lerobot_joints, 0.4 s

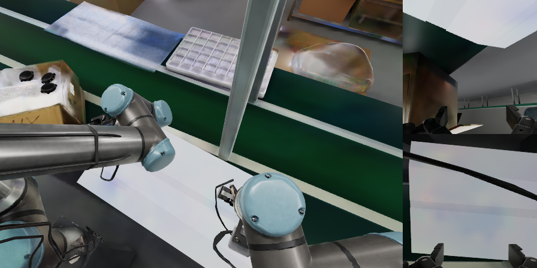R joints 124 -96 122 -126 -97 34, 319 -47 185, 21 0 -98, 0 100 0, 87. L joints 59 -79 122 -69 -65 -168, 291 495 132, -48 78 -40, -85 -53 0, 82. Camera 160 9 759, 46 21 -87, 43 -90 1
{"right_j1.pos": 124.1, "right_j2.pos": -95.6, "right_j3.pos": 121.8, "right_j4.pos": -126.1, "right_j5.pos": -97.0, "right_j6.pos": 33.5, "right_grip.pos": 99, "left_j1.pos": 58.8, "left_j2.pos": -79.2, "left_j3.pos": 122.3, "left_j4.pos": -69.2, "left_j5.pos": -65.4, "left_j6.pos": -168.4, "left_grip.pos": 94}

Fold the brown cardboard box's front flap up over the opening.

{"right_j1.pos": 124.1, "right_j2.pos": -95.6, "right_j3.pos": 121.8, "right_j4.pos": -126.1, "right_j5.pos": -97.0, "right_j6.pos": 33.5, "right_grip.pos": 100, "left_j1.pos": 61.7, "left_j2.pos": -85.8, "left_j3.pos": 130.3, "left_j4.pos": -69.4, "left_j5.pos": -62.0, "left_j6.pos": -167.6, "left_grip.pos": 94}
